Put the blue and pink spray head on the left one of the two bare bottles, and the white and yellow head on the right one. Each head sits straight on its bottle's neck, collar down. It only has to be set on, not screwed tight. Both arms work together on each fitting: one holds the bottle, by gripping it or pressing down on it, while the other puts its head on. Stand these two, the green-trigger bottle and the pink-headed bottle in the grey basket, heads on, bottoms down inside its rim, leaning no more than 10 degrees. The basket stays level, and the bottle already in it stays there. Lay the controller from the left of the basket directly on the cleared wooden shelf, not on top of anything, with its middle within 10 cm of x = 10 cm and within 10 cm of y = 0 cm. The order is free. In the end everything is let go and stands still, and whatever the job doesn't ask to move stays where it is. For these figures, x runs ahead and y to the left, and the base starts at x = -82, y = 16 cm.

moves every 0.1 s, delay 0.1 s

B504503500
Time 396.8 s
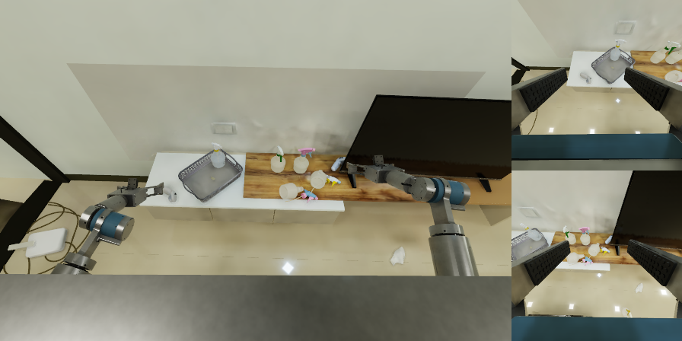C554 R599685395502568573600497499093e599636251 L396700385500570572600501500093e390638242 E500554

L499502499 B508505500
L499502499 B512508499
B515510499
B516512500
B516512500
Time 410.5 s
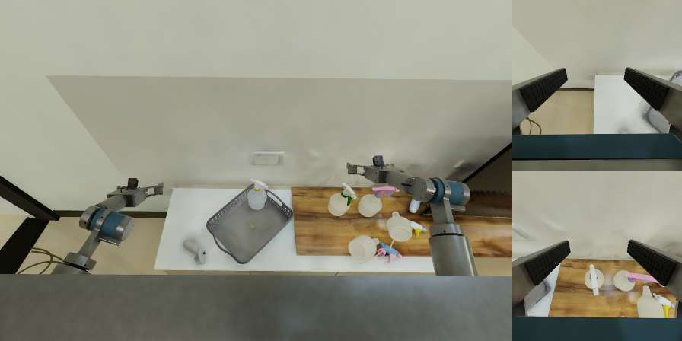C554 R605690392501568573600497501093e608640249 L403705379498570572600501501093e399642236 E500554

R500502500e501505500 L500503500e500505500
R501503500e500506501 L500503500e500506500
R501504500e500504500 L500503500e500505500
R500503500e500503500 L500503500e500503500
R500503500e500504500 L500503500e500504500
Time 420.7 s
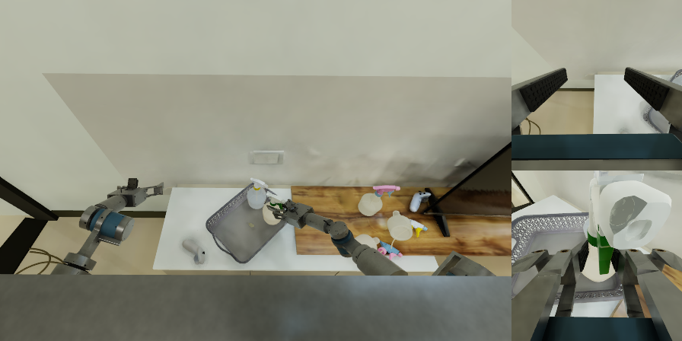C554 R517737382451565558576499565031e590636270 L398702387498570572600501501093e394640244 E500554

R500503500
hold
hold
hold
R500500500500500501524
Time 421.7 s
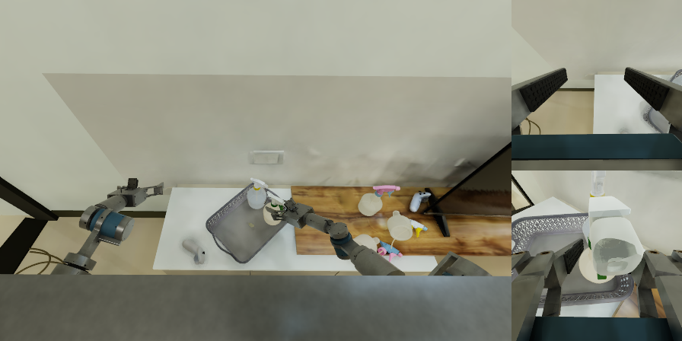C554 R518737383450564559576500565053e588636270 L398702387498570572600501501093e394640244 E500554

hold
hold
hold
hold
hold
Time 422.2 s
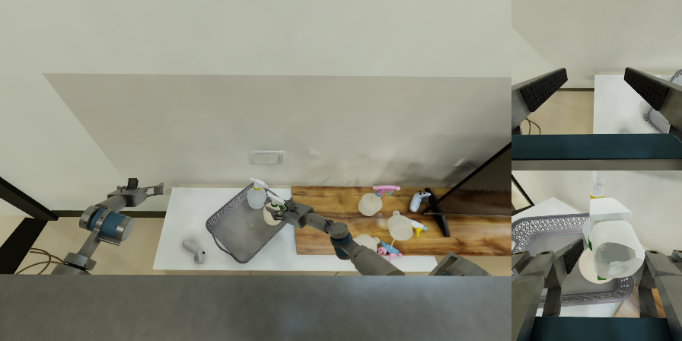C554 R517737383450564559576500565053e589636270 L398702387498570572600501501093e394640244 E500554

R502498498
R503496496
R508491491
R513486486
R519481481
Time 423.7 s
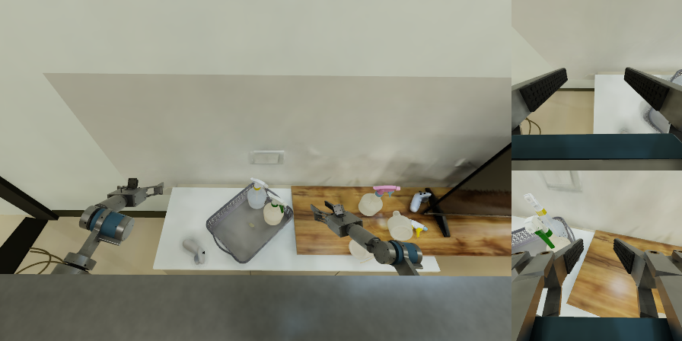C554 R566718372482566573597501523053e601639233 L398702387498570572600501501093e394640244 E500554

R558496501498520500500
R557496502498520500500
R557496502499520500500
R556496502499520499500
R557495502498521500500
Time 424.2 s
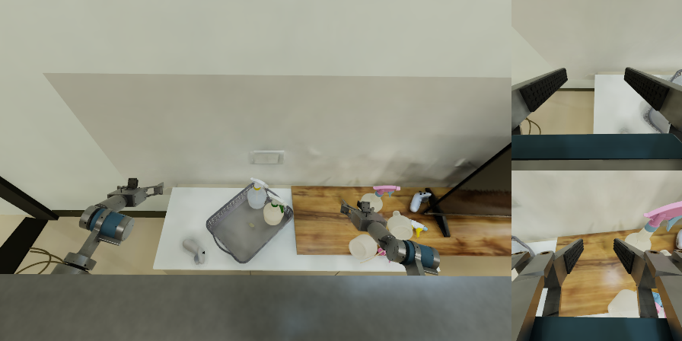C554 R597716373510568573599501485054e585639231 L398702387498570572600501501093e394640244 E500554

R551499503498518500500
R549500507499516500500
R535505510499511500500
R525509512500507500500
R515508510500503500500
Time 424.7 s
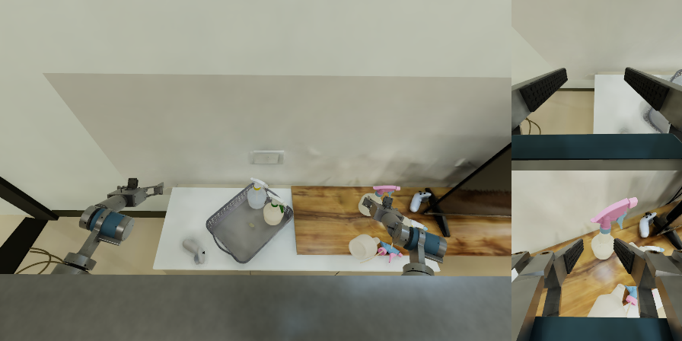C554 R622716376530570565590500457054e575638242 L398702387498570572600501501093e394640244 E500554

R506506508
R502503504
hold
hold
hold
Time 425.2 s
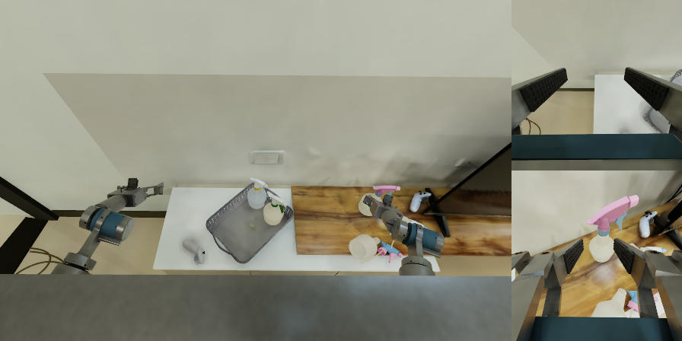C554 R624719378531570565590501456054e577638247 L398702387498570572600501501093e394640244 E500554

R504505504
R507510507500501500500
R512516513
R516522518500501499500
R516522520
R513521521
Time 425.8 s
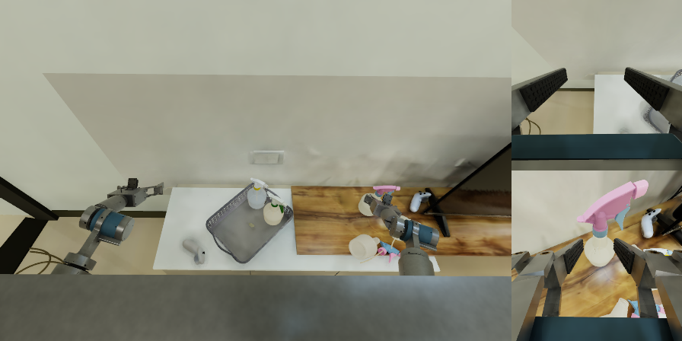C554 R629727384532570564589500455054e581637254 L398702387498570572600501501093e394640244 E500554

R511518518
R509516515
R506509511
R504504507
R501502503
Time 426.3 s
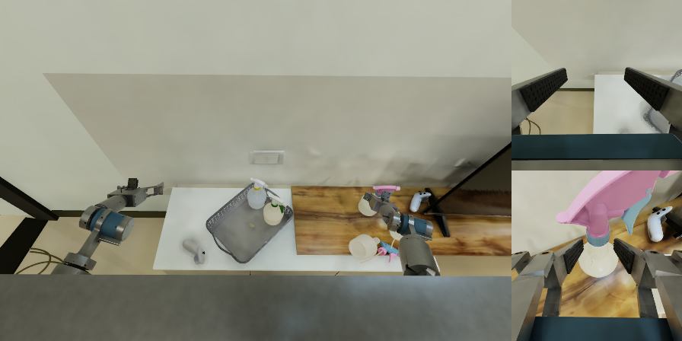C554 R634735392533570564589500455054e587635266 L398702387498570572600501501093e394640244 E500554

R501501501
hold
hold
hold
R500500500500501500495
R500500500500501500495
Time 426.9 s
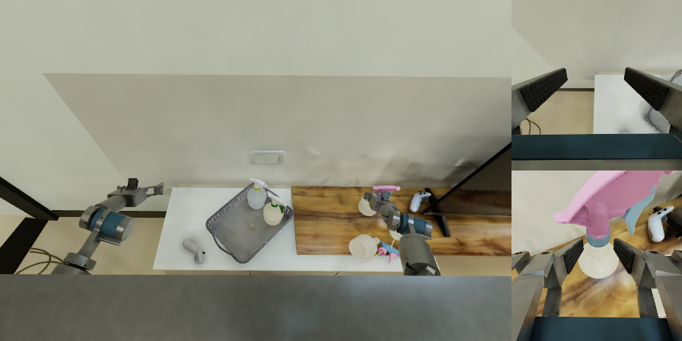C554 R634735392533570564589500454053e587635267 L398702387498570572600501501093e394640244 E500554

R500501500500500500490
R500501500500500500490
R500500500500500500490
R500500500500500500490
R500501500500500500490
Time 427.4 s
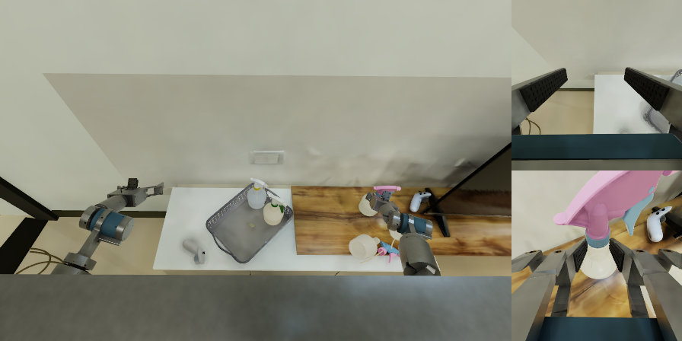C554 R635735392533569564589500454037e587635267 L398702387498570572600501501093e394640244 E500554

R500501500500500500490
R500500500500500500490
R500501500500500500495
R500501500500500500495
R500500500500500500495
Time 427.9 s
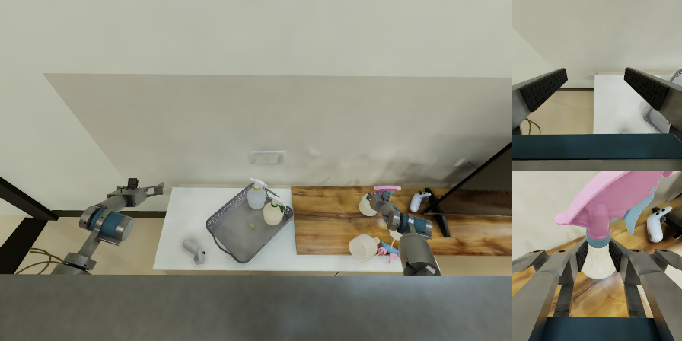C554 R635735392533569564589500454034e587635267 L398702387498570572600501501093e394640244 E500554

R500500500500500500505
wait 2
R500497500
R500493500
R495488497500499500500
R489484494500498500500
R477485489500495501500
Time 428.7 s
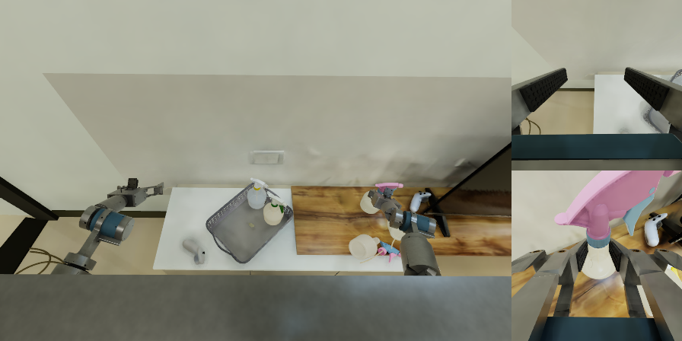C554 R634730392533569565589500455034e586636264 L398702387498570572600501501093e394640244 E500554

R467488484500493501500
R459492479500491500500
R453494477500490500500
R452496476499490500500
R452496476499489500500
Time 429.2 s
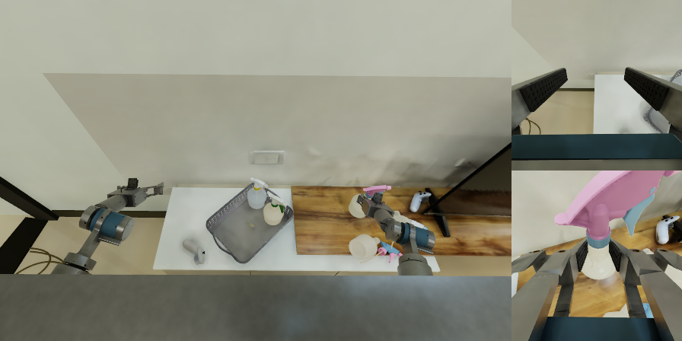C554 R614723383523569569595500469034e582638247 L398702387498570572600501501093e394640244 E500554

R451495477500489500500
R452496478500490500500
R450495479500489500500
R450495480500489500500
R450495482500489500500
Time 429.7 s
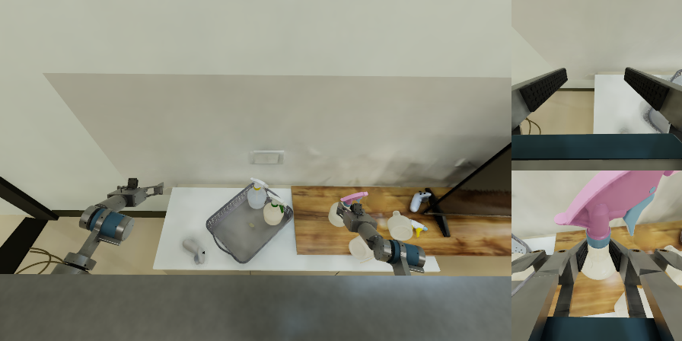C554 R588720372508569572599499489034e580638231 L398702387498570572600501501093e394640244 E500554

R449495483499489500500
R448494484499488500500
R448494484500488500500
R450495484500489500500
R449495484500489500500
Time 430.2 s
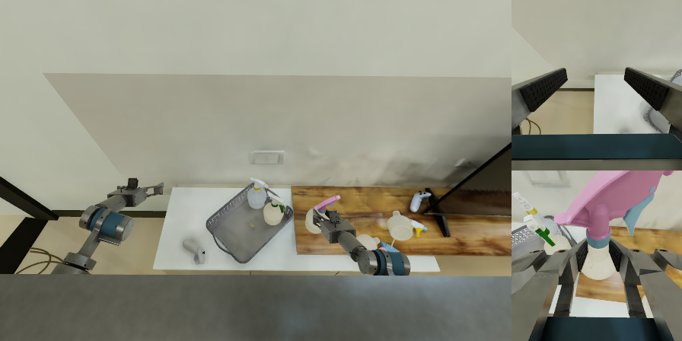C554 R560717364493569572599499511034e579637224 L398702387498570572600501501093e394640244 E500554

R449494485500489500500
R448494486500488501500
R448496493500487501500
R448497498500486500500
R448497506500485500500
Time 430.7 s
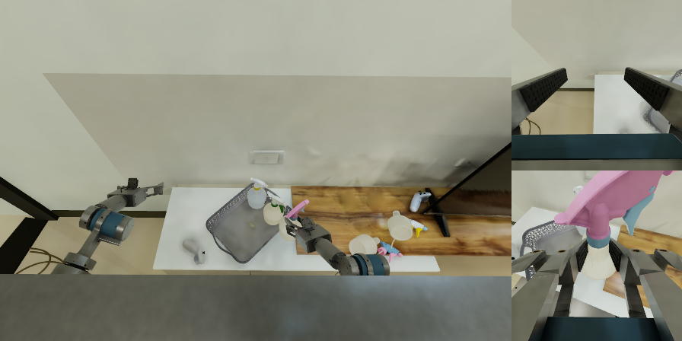C554 R531715357476570568594500534034e579637224 L398702387498570572600501501093e394640244 E500554

R449499511500485500500
R453502512500486500500
R456504511500487500500
R469507509500491500500
R479512507500494500500
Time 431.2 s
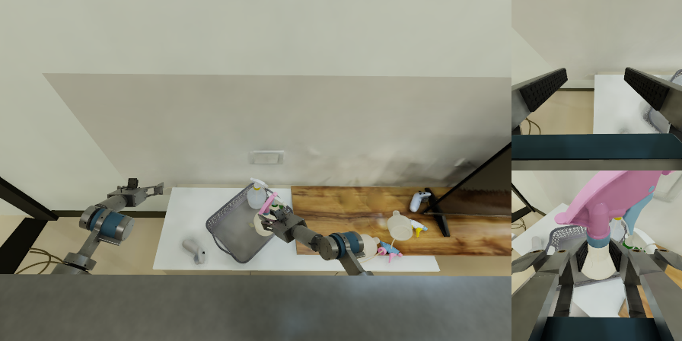C554 R507716362460570559582500557034e581640240 L398702387498570572600501501093e394640244 E500554

R489511504501497500500
R496508502
R499505500
hold
hold
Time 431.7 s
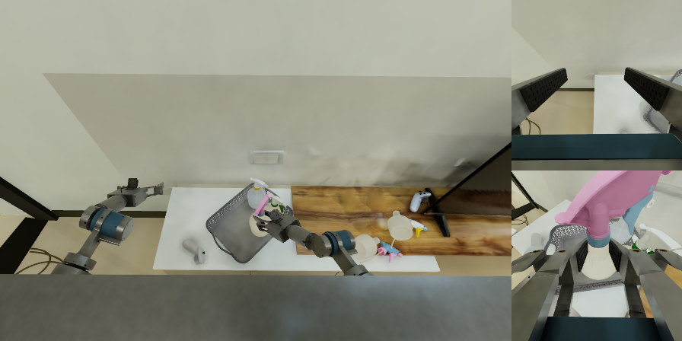C554 R503721363458570558580499560034e581640245 L398702387498570572600501501093e394640244 E500554

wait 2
R499504501
R498508501
R497516501
R496522501501500501500
R498525501
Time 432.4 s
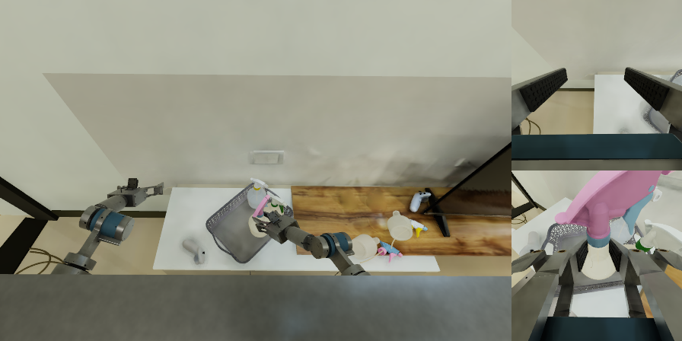C554 R502725363458570558580499560034e581640247 L398702387498570572600501501093e394640244 E500554

R500526500
R500520501
R501515501
R501509501
R500504501
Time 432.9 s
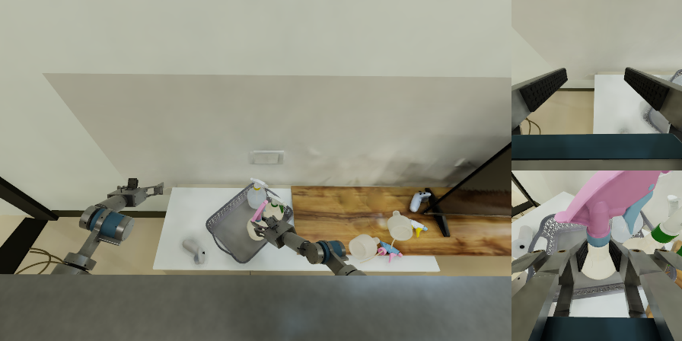C554 R501736363457569558580500560034e582639253 L398702387498570572600501501093e394640244 E500554

R500502500
hold
hold
hold
R500501500500500500521
R500501500500500500521
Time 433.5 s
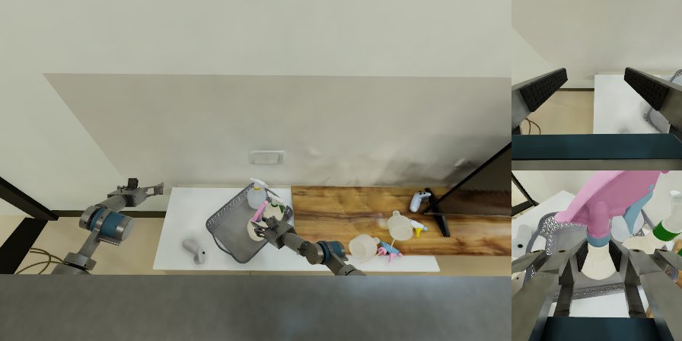C554 R501736364457569558580500560036e582639254 L398702387498570572600501501093e394640244 E500554

R500501500501500500515
hold
hold
hold
hold
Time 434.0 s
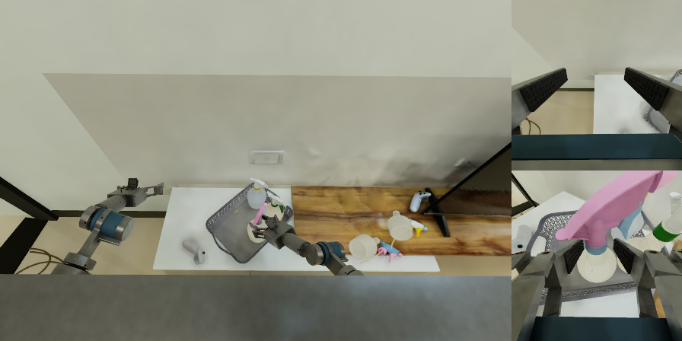C554 R501736364457568559580499560053e582639254 L398702387498570572600501501093e394640243 E500554

hold
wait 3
R501497498 L496502496499498499460
R503495496 L491503491499496499460
R508489490 L481506482497491498462
R513484483 L473509473495487496481
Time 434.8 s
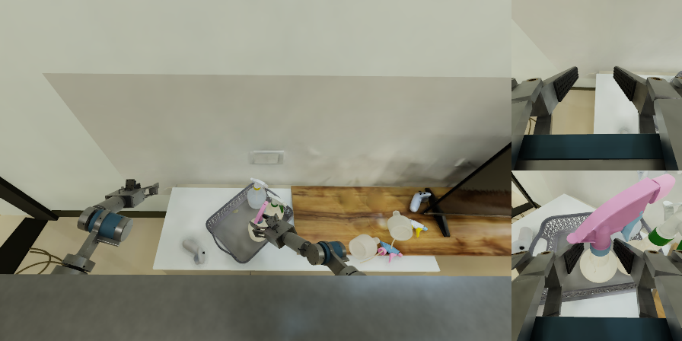C554 R501733363456567560580499560053e583640251 L395703384496571571600500506054e395640242 E500554

R517479477499499499500 L467510466495485495500
R518476474499498498500 L464512462494483495500
R513482474500494494500 L462512461493482494500
R508488476501489491500 L463511461494483494500
R501496478502484486500 L463512461494483495500
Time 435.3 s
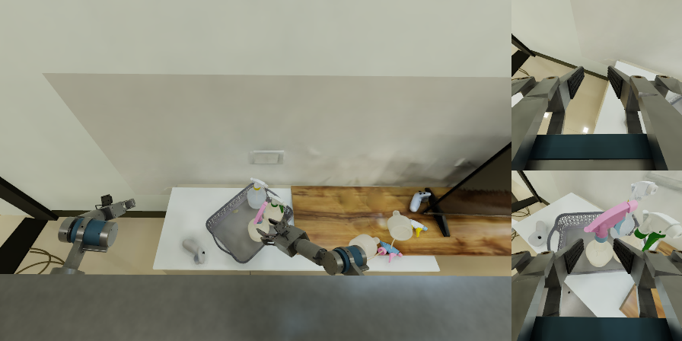C554 R508722351456570557575494565053e588641237 L375708366483579559593493536043e400640235 E500554

R496501481503480482500 L462512461494482495500
R493503483503478482500 L462511461494482495500e496499495
R492501485503477482500 L462511461494482494500e492499497
R492502484503478481500 L462511461494483494500
R492502485504477481500 L462512461494482494500
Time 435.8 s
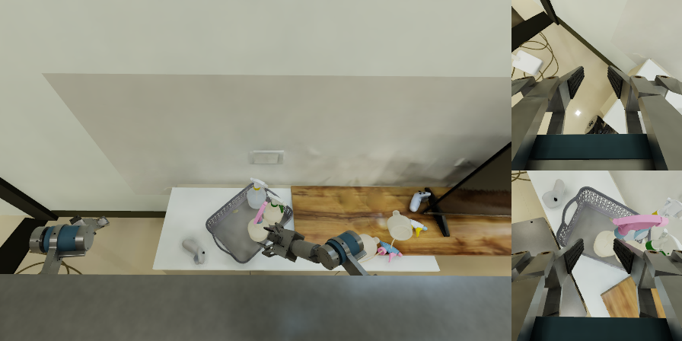C554 R506723340462581543538471588053e591641242 L355714344475587542574489566043e401639232 E500554

R491502485503477481500 L462512461493482495500
R492502485503478481500 L463510463494483495500
R491501486503480483500 L462510462494482494500
R493501488503482485500 L462511461494482494500
R495501491502488490500 L462510463494483495500
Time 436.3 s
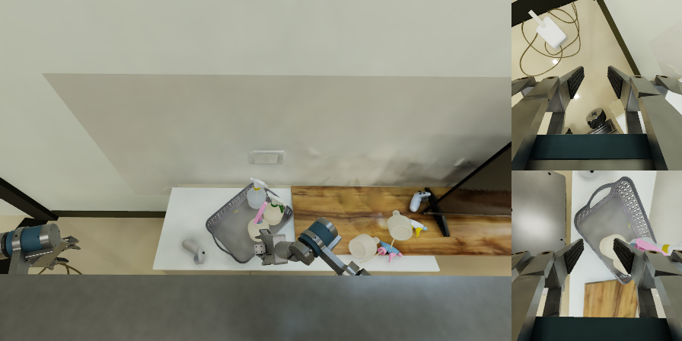C554 R502724333474590535493462592053e587640252 L337720324474593524550492586043e397639234 E500554

R497500495501493494500 L462510463494482495500
R499500498500496497500 L465509466495484495500
L470508471495486496500
L479505480496490497500
L487502489498495498500
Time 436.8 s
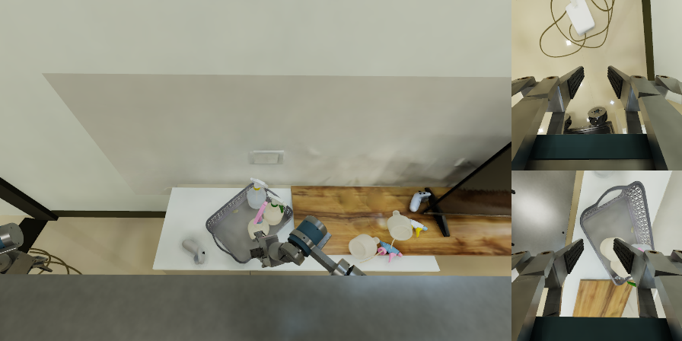C554 R501724331479592534476462589053e584640256 L317726305478597505519500598043e387637240 E500554

L494502494500497499500
L499501499
L500501499
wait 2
B498497494
B496494488
B494491483
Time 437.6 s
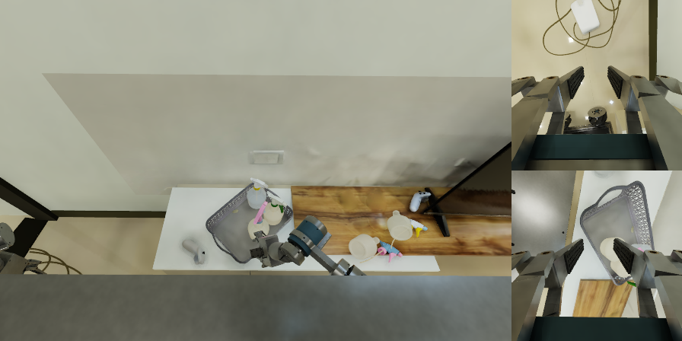C554 R501724330479592534476462589053e585640255 L314726303479598503516500599043e385637242 E500554

B492489481
B492488479
B491487479
B491487479
B491487479
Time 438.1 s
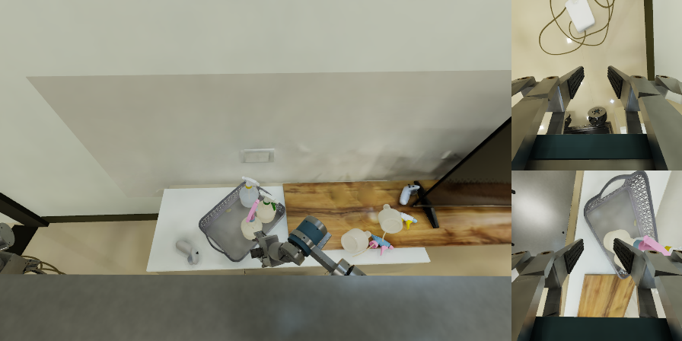C554 R504723323479592534477462589053e587639248 L317726297479598503516500599043e387636235 E500554

B491487479
B491487479
B491487479
B491487479
B491487478
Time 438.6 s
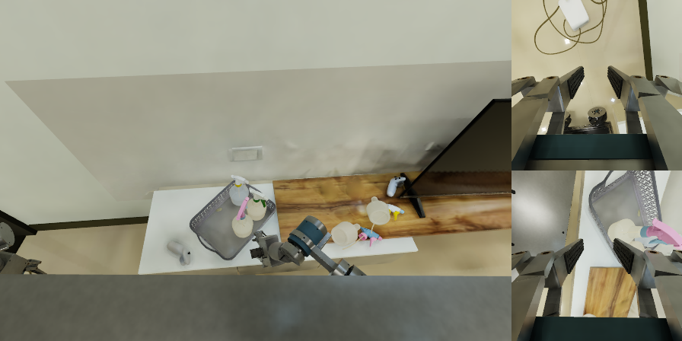C554 R500720324479592534475462589053e584636251 L313723294479598503514500599043e384633234 E500554

B491487478
B491487478
B491487479
B491487479
B492487479
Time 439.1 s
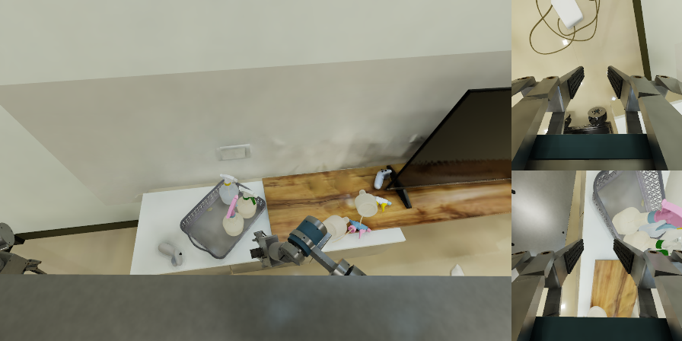C554 R505721325479592534475462589053e590637251 L319723294479598503514500599043e390634234 E500554

B492487479
B492487479
B491487478
B491487478
B491487478
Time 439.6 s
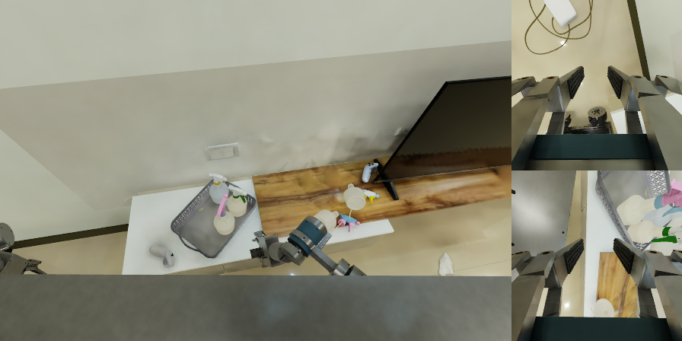C554 R506722324479592534477462589053e589638248 L319725297479598503516500599043e389635235 E500554

B491487479
B491487479
B491487479
B491487479
B492487479
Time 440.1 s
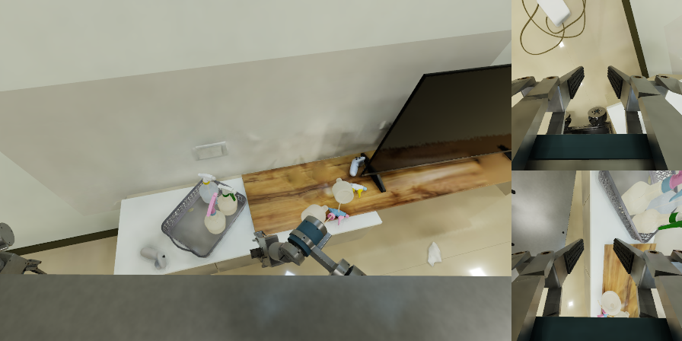C554 R505720324479592534476462589053e589635250 L318722296479598503515500599043e389633235 E500554

B492487479
B492487478
B491487478
B491487478
B491487479
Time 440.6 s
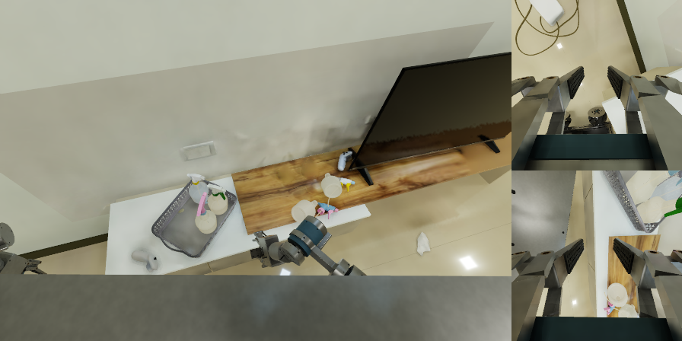C555 R506724323479592534476462589053e589640248 L319727295479598503516500599043e389637234 E500554

B491487479
B492487479
B495486479
B498486478
B501485478
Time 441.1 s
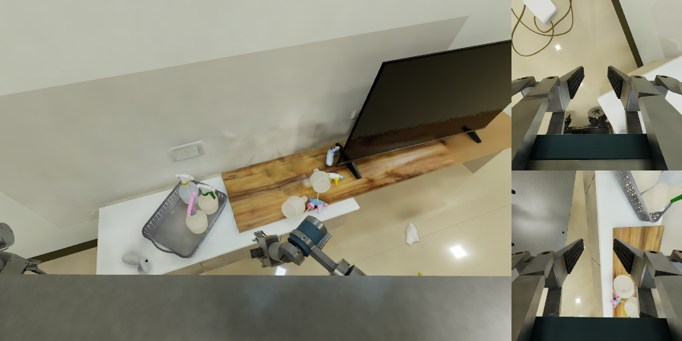C553 R507723325479592534477462589053e589639250 L320725299479598504516500599043e389636237 E500554

B502485479
B503485479
B503485479
B504486479
B504486479
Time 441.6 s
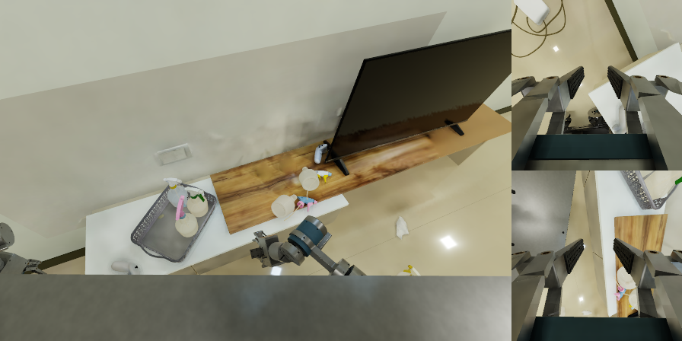C553 R501720326479592534476462589053e585636252 L314723297479598503515500599043e385633236 E500554

B504486479
B503486479
B503485479
B503485479
B503485479
